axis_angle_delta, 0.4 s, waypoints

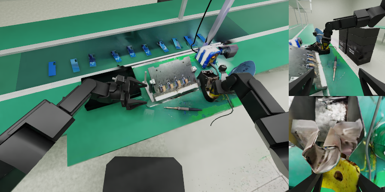R 589 -365 50, 28 3 -96, 10 -99 0, 46. L 489 22 170, 0 -100 0, -100 0 0, 79. Base. Camera 218 29 630, 49 -2 -87, 1 -100 3

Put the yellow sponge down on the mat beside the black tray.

right position: -1.4 -0.3 2.6; rotation: 0.05 0.91 -0.41 1.4; gripper: 3.8
left position: 0.0 0.0 0.0; rotation: -0.28 0.53 0.80 0.1; gripper: 8.0
base: 0.0 0.0 0.0
